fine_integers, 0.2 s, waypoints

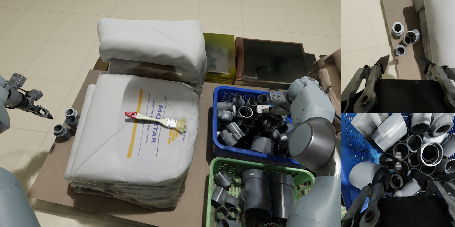R 654 -365 163, 3 17 -98, 100 3 3, 63. L 529 649 218, 21 -4 -98, -18 -98 0, 67. Camera 110 -5 1036, 53 8 -84, 14 -99 0
65386,-36463,16313,-21113,-21766,-2188,6279,52931,64945,21791,30947,-2822,3329,6730

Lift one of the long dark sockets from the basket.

65320,-36503,15665,-21122,-21729,-2213,6254,52934,64931,21779,30953,-2823,3317,6778
